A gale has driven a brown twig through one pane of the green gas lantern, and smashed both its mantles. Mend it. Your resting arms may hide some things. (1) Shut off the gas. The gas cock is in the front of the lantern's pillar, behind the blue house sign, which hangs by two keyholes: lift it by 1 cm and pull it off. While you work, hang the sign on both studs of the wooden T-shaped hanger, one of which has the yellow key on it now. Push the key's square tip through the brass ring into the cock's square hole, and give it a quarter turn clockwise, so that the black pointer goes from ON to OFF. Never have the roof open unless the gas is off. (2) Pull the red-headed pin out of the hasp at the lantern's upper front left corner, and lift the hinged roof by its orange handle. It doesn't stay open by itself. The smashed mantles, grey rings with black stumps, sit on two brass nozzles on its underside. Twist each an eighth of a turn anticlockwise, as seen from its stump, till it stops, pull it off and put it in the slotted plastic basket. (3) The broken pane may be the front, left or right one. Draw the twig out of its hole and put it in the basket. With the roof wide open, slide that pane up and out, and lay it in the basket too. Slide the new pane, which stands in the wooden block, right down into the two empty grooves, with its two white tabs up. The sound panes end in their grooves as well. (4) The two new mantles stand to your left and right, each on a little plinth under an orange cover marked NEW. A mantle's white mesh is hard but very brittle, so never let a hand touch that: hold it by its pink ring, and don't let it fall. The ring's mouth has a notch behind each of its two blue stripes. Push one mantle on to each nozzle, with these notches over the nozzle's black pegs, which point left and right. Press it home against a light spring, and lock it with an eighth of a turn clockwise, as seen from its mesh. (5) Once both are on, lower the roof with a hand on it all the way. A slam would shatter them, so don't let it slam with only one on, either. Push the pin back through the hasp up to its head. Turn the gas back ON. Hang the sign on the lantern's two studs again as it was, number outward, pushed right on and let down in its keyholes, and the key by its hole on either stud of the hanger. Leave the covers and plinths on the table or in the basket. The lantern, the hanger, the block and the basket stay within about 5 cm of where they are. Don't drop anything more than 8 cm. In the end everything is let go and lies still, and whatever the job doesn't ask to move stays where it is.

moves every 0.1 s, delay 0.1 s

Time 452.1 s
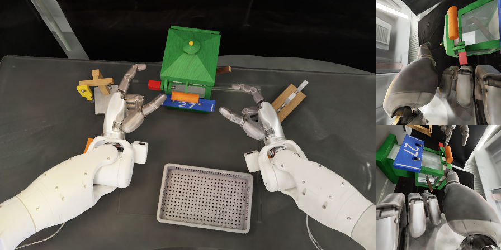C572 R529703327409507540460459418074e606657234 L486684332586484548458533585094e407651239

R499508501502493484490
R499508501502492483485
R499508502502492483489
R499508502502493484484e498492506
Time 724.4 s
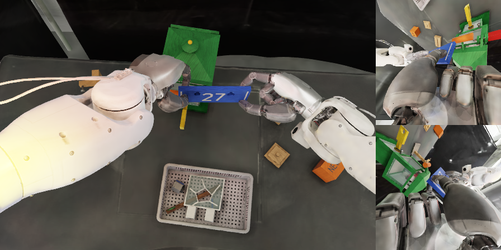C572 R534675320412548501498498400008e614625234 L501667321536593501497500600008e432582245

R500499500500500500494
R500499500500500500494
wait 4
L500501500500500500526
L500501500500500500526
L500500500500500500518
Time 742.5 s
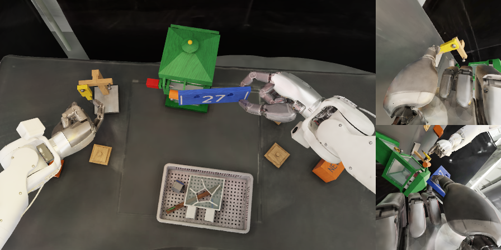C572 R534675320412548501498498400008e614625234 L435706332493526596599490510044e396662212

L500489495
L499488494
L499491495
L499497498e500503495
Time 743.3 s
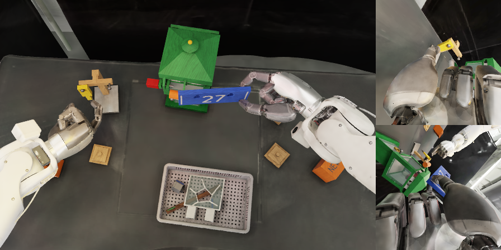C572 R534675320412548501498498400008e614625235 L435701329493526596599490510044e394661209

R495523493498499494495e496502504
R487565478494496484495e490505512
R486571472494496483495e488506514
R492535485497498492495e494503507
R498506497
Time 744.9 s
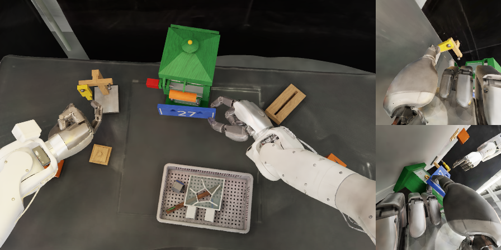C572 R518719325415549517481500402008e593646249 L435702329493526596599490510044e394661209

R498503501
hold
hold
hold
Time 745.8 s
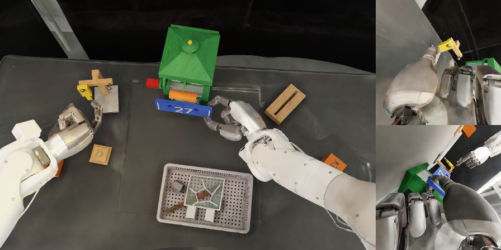C572 R517721327415548520475496403008e590649250 L435702329493526596599490510044e394661209

R501500506
R500500506e501507497
R500500504e503507496
R502501503
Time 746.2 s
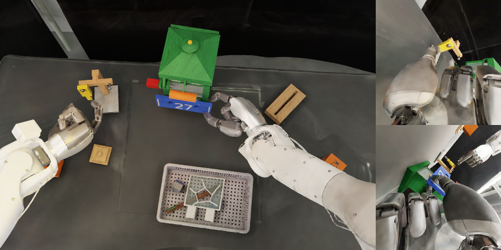C572 R517721329415548520475496403008e589651249 L435702329493526596599490510044e394661209

R502500504
R501500504
R500500503
R500500503
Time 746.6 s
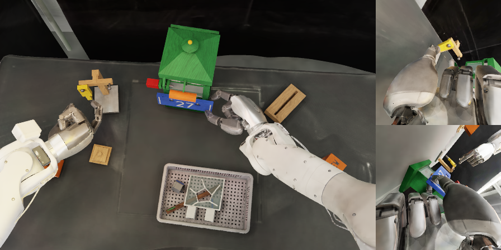C572 R518721331415548520475496403008e589652249 L435702329493526596599490510044e394661209

R501500503
R500500503
R500501502
R499502500e502507496
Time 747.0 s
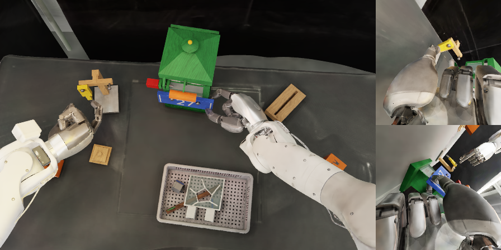C572 R518722332415548520475496403008e588652249 L435702329493526596599490510044e394661209

R500503500e502508495
R502505500
R500504500
R499503499
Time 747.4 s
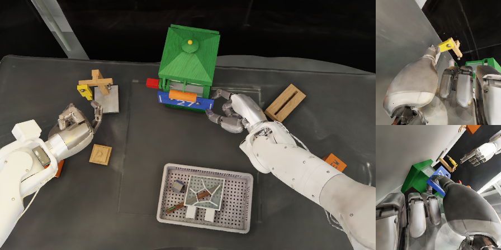C572 R518723332415548520474496403008e588654248 L435702329493526596599490510044e394661209

hold
hold
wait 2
R500500500500500500526
R500500500500500500526
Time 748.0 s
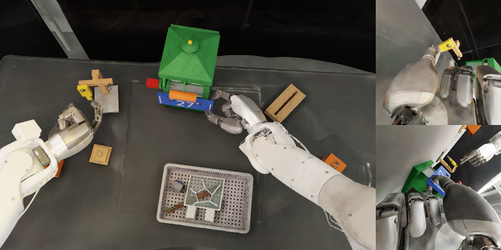C572 R518724332415548520475496403009e588655248 L435702329493526596599490510044e394661209

R500500500500500500519
hold
hold
hold
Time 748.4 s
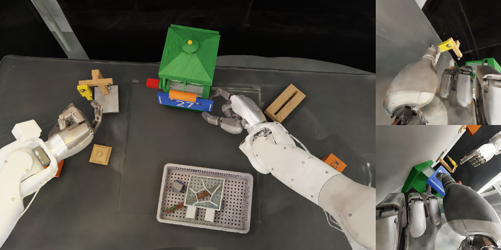C572 R518723332415548520475496403030e588655248 L435702329493526596599490510044e394661209

hold
R506499499
R511498498
R513498498
R510498498
R509497498
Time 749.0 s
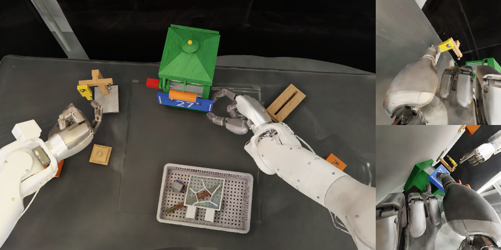C572 R522723331415548520475496403030e591654247 L435702329493526596599490510044e394661209

R508497498
R508498499
R507498499e508502494
R507498498e508503494
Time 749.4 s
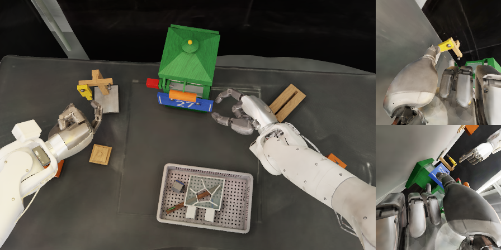C572 R525721331415548520475496403030e593653246 L435702329493526596599490510044e394661209

R507499498
R505499499
R506495499
R508490498
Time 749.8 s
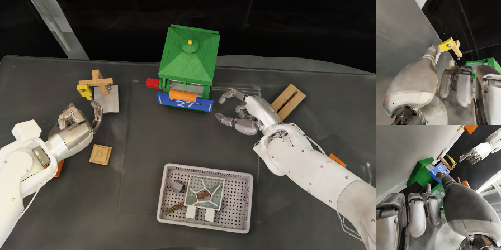C572 R527720330415548520475496403030e596653245 L435702329493526596599490510044e394661209

R510489499
R507493499
R503497500
hold
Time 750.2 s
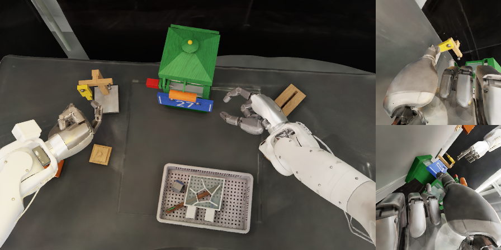C572 R530717330415548520475496403030e599650244 L435702329493526596599490510044e394661209

hold
hold
R502495499500500499515 L499494498500500500508
R503489499500500499515 L499488496500500500508
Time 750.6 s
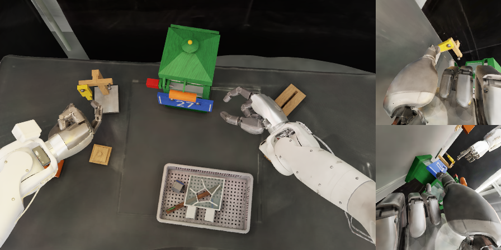C572 R530716330415548520475496403033e599650243 L436701329493526596599490510046e394660209

R505486500500500500508 L498487496500500500505
R504488500 L498489497
R504488500500500500516 L498488497500500500508
R504487499500500500516 L498487496500500500507e498501493
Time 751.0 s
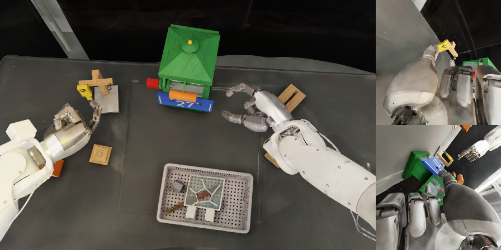C572 R532711330415548520475496403047e602646242 L435696328493526596599490510053e392658207

R505486499500501500508 L498486496e499502492
R505488500 L500489496
R503494501 L499494498
hold
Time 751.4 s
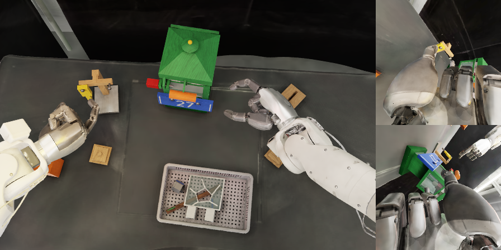C572 R533706329415548521474496403058e605643241 L435691326493526596599490510057e391657205

hold
hold
hold
hold
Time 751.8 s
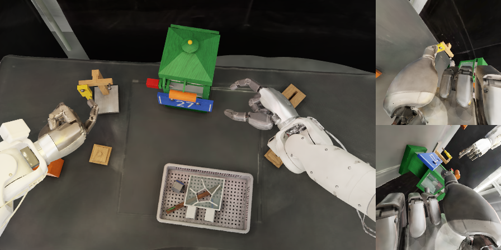C572 R533706329415548521474496404058e605643241 L434691326493526596599490510057e391657204

hold
hold
hold
hold
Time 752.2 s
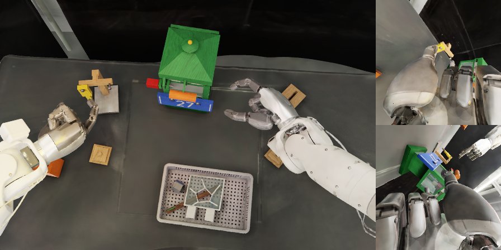C572 R533706329415548521474496404058e605643241 L434691326493526596599490510057e391657204

hold
hold
hold
hold
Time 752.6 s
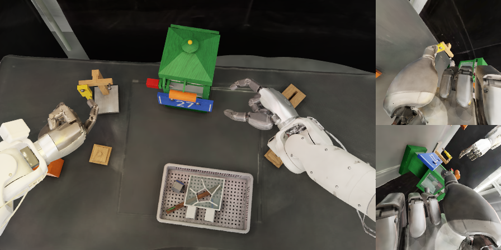C572 R533706329415548521474496404058e605643241 L434691326493526596599490510057e391657204

done
